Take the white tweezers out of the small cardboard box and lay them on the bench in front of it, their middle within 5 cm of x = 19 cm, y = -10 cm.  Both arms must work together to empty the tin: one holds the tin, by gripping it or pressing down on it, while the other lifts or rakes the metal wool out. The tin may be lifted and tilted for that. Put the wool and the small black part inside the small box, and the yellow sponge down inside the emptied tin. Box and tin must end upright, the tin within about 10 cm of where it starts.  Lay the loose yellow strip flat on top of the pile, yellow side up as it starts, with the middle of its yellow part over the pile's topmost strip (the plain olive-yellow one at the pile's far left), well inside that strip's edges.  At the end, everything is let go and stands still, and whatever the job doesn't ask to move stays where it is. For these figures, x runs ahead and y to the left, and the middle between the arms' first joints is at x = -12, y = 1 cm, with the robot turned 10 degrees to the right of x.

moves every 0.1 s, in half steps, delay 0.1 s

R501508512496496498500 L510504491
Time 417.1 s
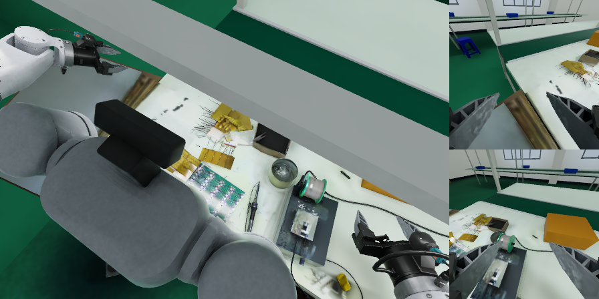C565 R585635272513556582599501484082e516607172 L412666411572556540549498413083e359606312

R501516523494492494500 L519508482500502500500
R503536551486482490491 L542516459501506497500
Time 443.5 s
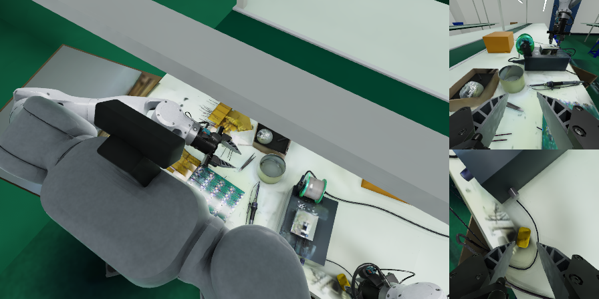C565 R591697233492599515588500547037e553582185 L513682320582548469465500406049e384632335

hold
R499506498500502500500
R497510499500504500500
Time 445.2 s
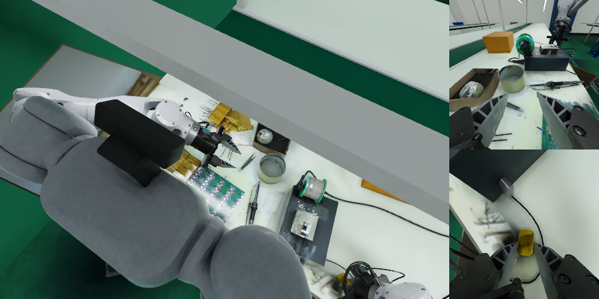C565 R590704233494599515592500540025e556584187 L513682320582548469465500406049e384632335

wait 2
R497494499
R497484499
R498462504501502502490
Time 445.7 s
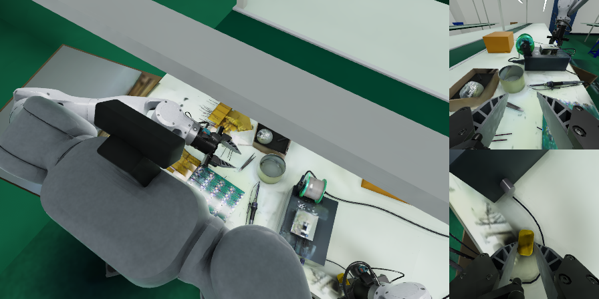C565 R590703234493599515592500540025e555583187 L513682320582548469465500406049e384632335

R496446508505504504490
R481428522514512510490
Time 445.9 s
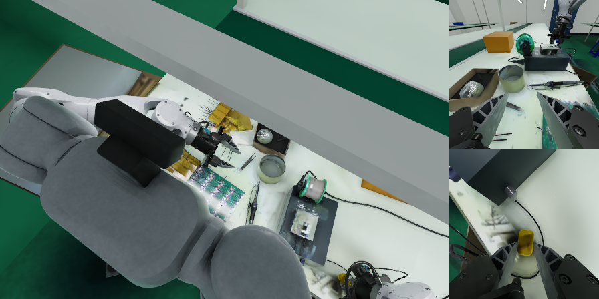C565 R589698234491598516592502539025e552582185 L513682320582548469465500406049e384632335

R469416536521520517490
R455410552531530525490
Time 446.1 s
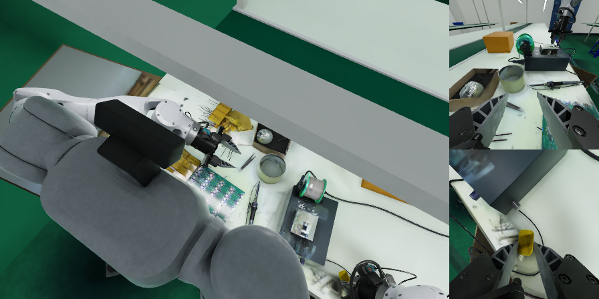C565 R585690238486596524594506533025e548581182 L513682320582548469465500406049e384632335

R444408564539536529490
R437408567541538533490
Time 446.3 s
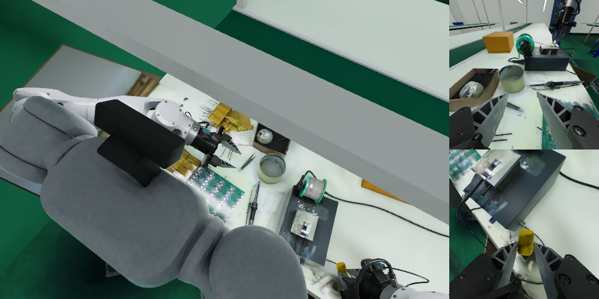C565 R579681245479590539597513522025e542580179 L513682320582548469465500406049e384632335

R435408568542540534490
R437418574535538534490
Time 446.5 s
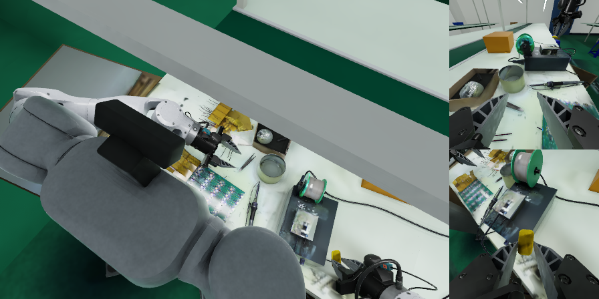C565 R572671253475579556597523511025e536580176 L513682320582548469465500406049e384632335

R438428580528536534490
R444446596512530533490
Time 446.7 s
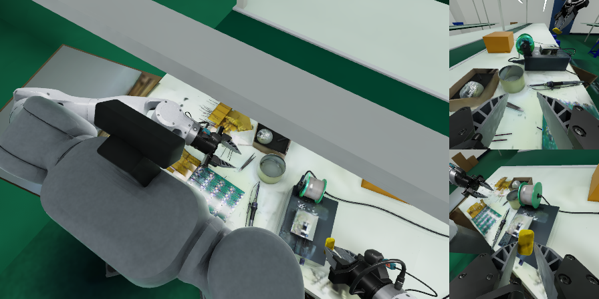C565 R566664261474570567594535500025e532581174 L513682320582548469465500406049e384632335

R450462604497526531490
R451474620487518531490
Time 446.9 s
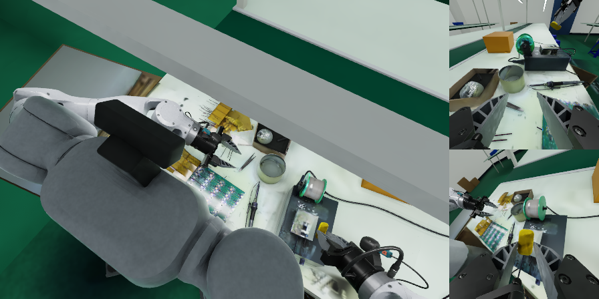C565 R561660271474568569588546489025e532583174 L513682320582548469465500406049e384632335

R451482627480514531490
R451484632477510530490
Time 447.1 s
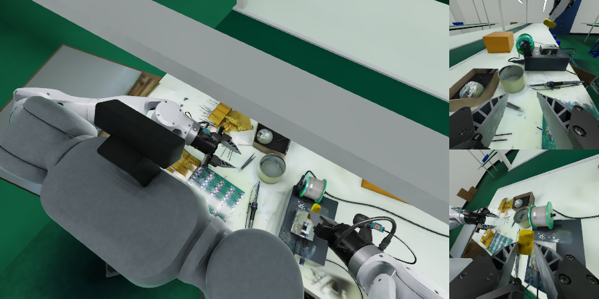C565 R557659283471570566580555477025e540587177 L513682320582548469465500406049e384632335

R451484635477508530490
R453498621473512521490
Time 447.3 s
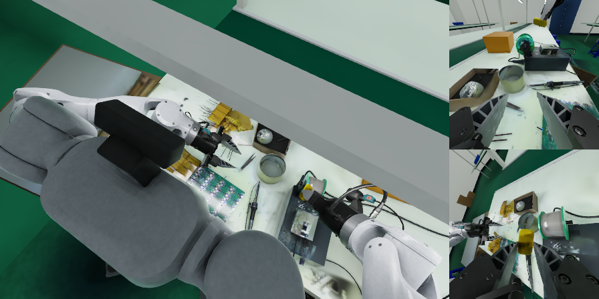C565 R553657295466571562572562468025e551590184 L513682320582548469465500406049e384632335

R456512610467518515490
R454532586461526502490
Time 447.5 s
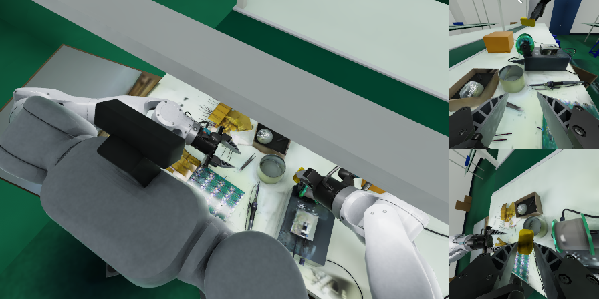C565 R550659306467576556564561454025e562591194 L513682320582548469465500406049e384632335

R457550565456528491490
R457562543451532485490
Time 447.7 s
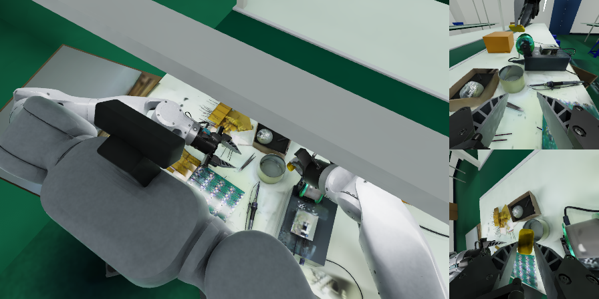C565 R548664312477586546559550436025e571593206 L513682320582548469465500406049e384632335

R461570536449534479490
R462574530452530479490
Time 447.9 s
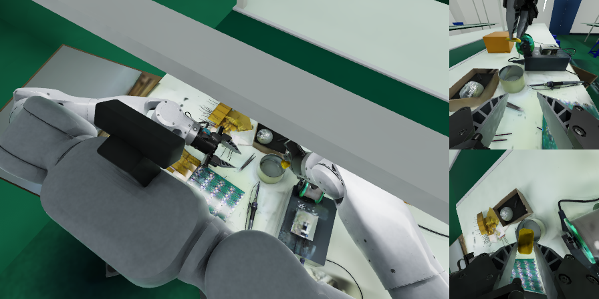C565 R547671315491594532550532420025e578595222 L513682320582548469465500406049e384632335

R463576527457526483490
R471576522468518488490
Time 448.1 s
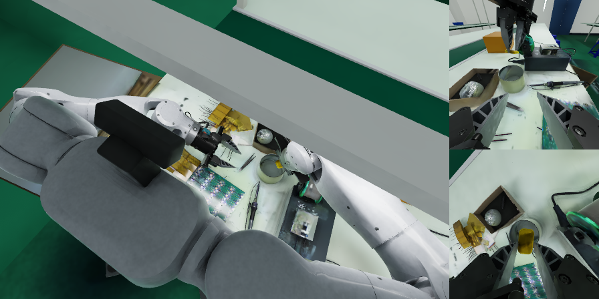C565 R545679317500599517542515411025e580598237 L513682320582548469465500406049e384632335

R477578520478510493490
R489576512489504495490
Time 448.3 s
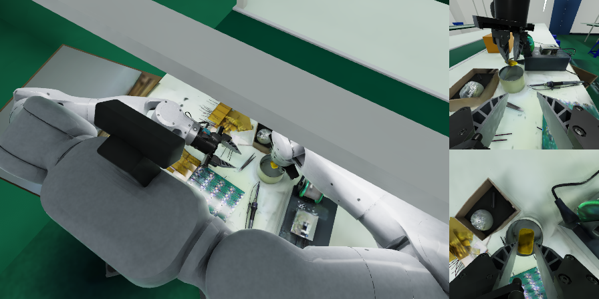C565 R543686319504599509538507408025e580601248 L513682320582548469465500406049e384632335

R494572506
R496556501
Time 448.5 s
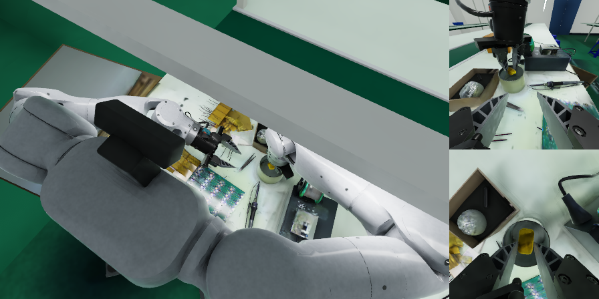C565 R543693320505600508538506408025e579604252 L513682320582548469465500406049e384632335

R497544499
R498528501498500501514e496522501
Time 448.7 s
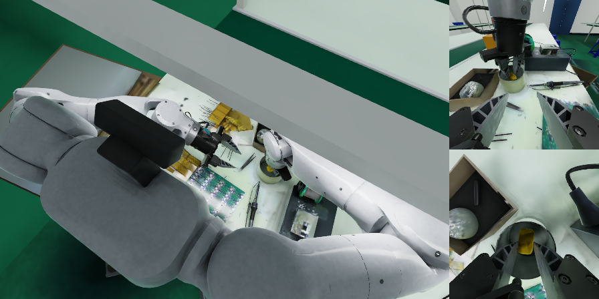C565 R543698320505600508538505408025e579606253 L513682320582548469465500406049e384632335

R500516500498500501507e496520498
R498506501
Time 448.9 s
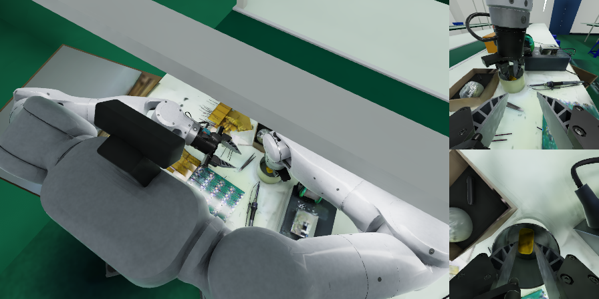C565 R543699320505600507538505408034e578608253 L513682320582548469465500406049e384632335

hold
hold
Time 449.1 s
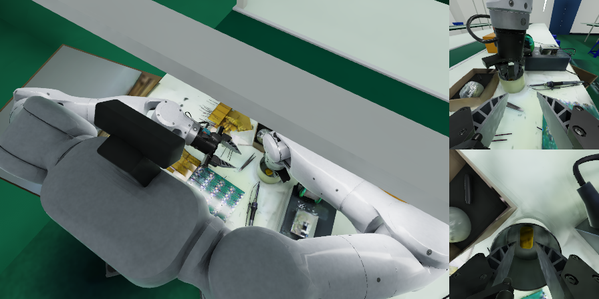C565 R543700320504600507538505408032e578608253 L513682320582548469465500406049e384632335

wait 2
R498492501
R497486499
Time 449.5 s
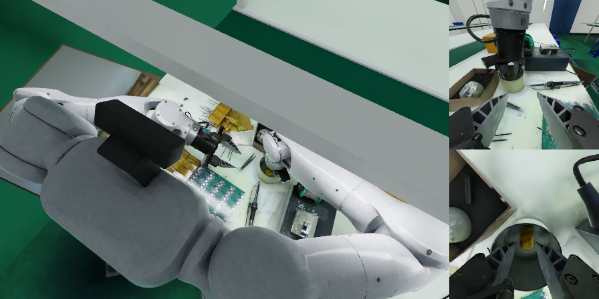C565 R543699320505600507538505408032e578608253 L513682320582548469465500406049e384632335

R497466499
R501452497
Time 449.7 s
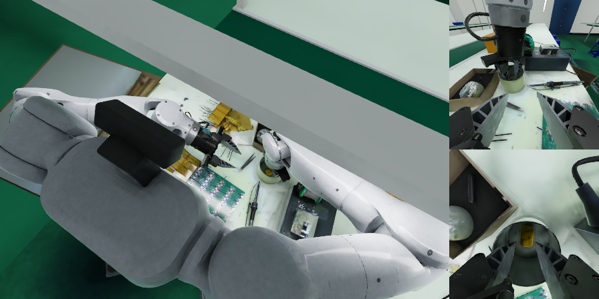C565 R542697320504600506539504408032e579607252 L513682320582548469465500406049e384632335

R510440501503504498500
R516436502504506495500
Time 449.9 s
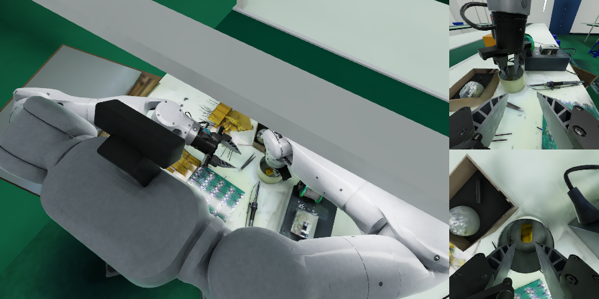C565 R542691320505600507538504408032e579605251 L513682320582548469465500406049e384632335

R523446506504508492519
R526458507506508491519
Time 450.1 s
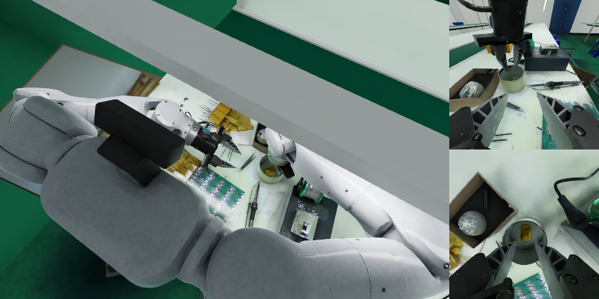C565 R544686320508599508536505407039e580603250 L513682320582548469465500406049e384632335

R525476505504506492511
R521488505503506493500
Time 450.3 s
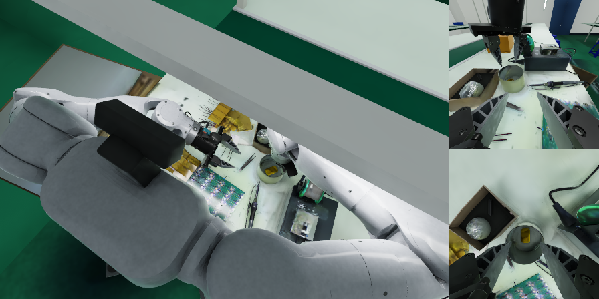C565 R547683320511599509534505406050e580602249 L513682320582548469465500406049e384632335

R512496504
R506498501
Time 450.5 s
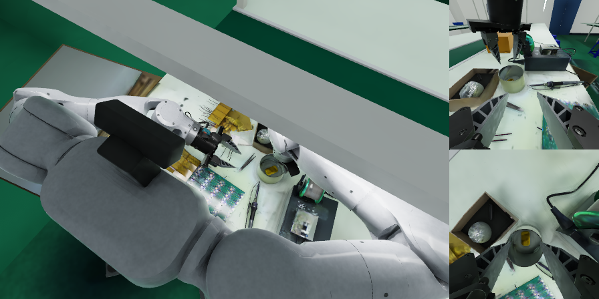C565 R548683321512599509532505405050e580602249 L513682320582548469465500406049e384632335

hold
hold
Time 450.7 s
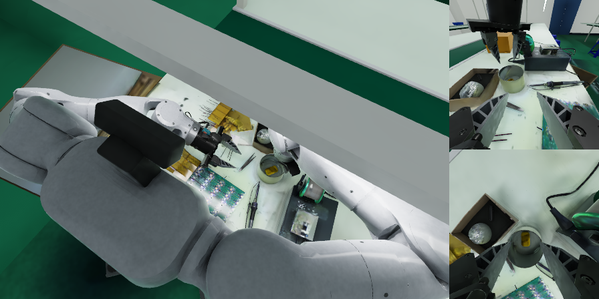C565 R548683321512599510532505405050e580602249 L513682320582548469465500406049e384632335

hold
hold
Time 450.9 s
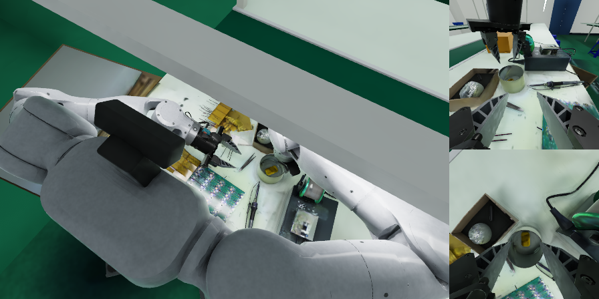C565 R548683321512599510532505405050e580601249 L513682320582548469465500406049e384632335

hold
hold
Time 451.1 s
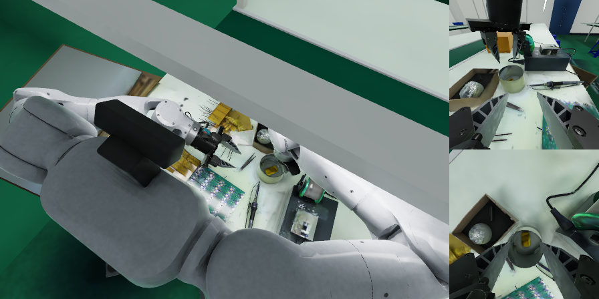C565 R548682321512599510532505405050e580601249 L513682320582548469465500406049e384632335

hold
hold
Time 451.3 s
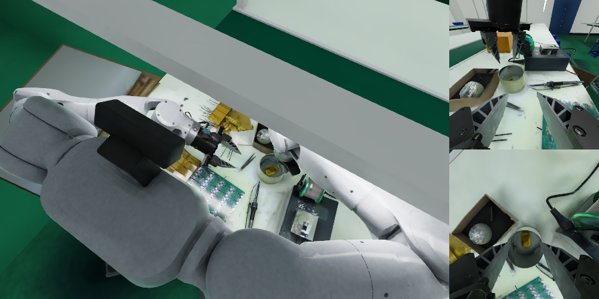C565 R548682321512599510532505405050e580601249 L513682320582548469465500406049e384632335

hold
hold
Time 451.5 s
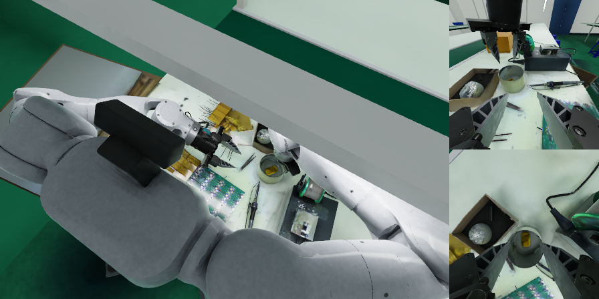C565 R548682321512599510532505405050e580601249 L513682320582548469465500406049e384632335

hold
hold
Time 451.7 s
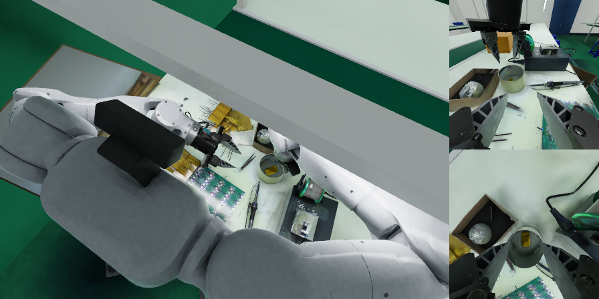C565 R548682321512599510532505405050e580601249 L513682320582548469465500406049e384632335

done
